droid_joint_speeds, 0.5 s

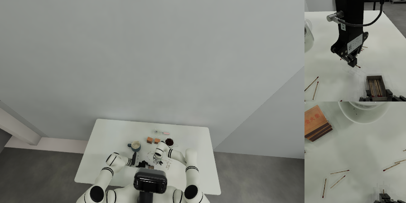R joints 59 105 -144 -71 57 73 110, 292 -101 28, 1 -1 -100, -69 -72 0, 1. L joints -67 -122 -98 35 75 -68 158, 251 -17 16, -6 -78 -62, -100 8 1, 31. Camera -43 -13 1319, 62 -3 -79, -1 -100 3

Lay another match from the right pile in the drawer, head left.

[-0.07, 0.40, 0.25, 0.06, -0.38, 0.25, 1.68, 1.00, 0.00, 0.00, 0.00, 0.00, 0.00, 0.00, 0.00, 0.52]
